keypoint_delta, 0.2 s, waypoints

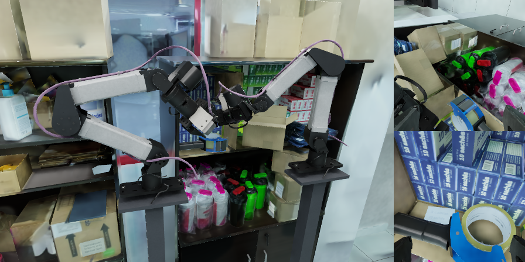R 83 291 1004, -52 38 77, 83 -1 56, 73. L 44 251 765, 64 69 32, -64 72 -27, 61. Camera 460, 0 33 95, 100 -1 0

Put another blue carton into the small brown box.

R461502520527473544535475511 L500500500503498503497504501
